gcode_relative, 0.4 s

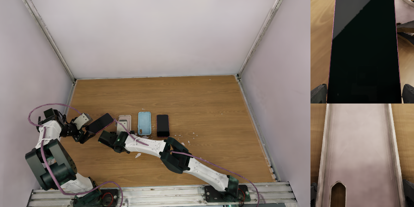R 320 197 17, 69 4 -72, 3 -100 -2, 76. L 306 363 104, 39 -49 -78, -76 -65 3, 71. Camera -123 17 952, 57 0 -82, -3 -100 -2

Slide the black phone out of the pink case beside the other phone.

T1 G91 G1 X-0.8 Y0.3 Z0.4 A0.2 B0.0 C0.3 S36.4
T2 G91 G1 X0.0 Y0.0 Z0.0 A0.0 B0.0 C0.0 S30.8
